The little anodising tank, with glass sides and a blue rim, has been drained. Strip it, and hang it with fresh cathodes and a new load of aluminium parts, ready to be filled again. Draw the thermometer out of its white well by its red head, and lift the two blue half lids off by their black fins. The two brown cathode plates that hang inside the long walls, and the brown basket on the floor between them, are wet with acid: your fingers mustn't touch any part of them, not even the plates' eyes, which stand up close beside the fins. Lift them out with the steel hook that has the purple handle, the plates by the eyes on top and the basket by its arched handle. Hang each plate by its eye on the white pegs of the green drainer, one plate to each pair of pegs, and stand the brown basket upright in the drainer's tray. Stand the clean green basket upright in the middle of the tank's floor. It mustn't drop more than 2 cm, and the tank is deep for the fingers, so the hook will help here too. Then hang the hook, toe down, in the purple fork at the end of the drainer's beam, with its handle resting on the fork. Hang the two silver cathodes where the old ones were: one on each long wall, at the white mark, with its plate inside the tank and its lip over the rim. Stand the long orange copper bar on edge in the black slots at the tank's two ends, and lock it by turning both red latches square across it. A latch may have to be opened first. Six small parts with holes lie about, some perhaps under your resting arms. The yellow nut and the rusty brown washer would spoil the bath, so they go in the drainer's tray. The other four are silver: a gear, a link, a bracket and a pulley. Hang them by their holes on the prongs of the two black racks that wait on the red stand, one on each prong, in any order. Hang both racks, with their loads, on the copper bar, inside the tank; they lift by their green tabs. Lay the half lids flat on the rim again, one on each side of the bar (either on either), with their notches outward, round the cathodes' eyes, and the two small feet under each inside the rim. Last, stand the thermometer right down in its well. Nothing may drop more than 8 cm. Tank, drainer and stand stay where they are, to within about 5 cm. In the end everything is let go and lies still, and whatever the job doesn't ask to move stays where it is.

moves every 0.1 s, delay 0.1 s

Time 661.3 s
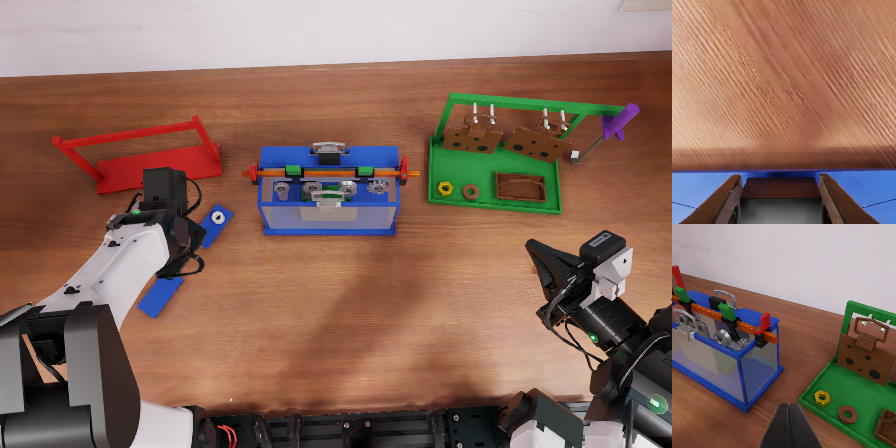C569 R565636301447521582584500554000 L427693313471594518551500586035

L500501498499500500466
L500501498499500500466
L500484503502501500490
L499466507505501501490
L498451509506502501490
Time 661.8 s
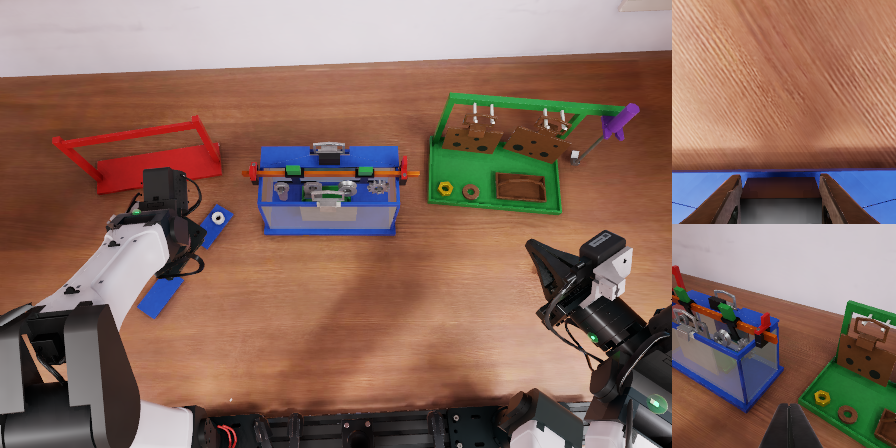C569 R565636301447521582584500554000 L427692311471595515552502586035

L497438513508502501490
L498428516509502501490
L501424513508502501490
L501419511509501501490
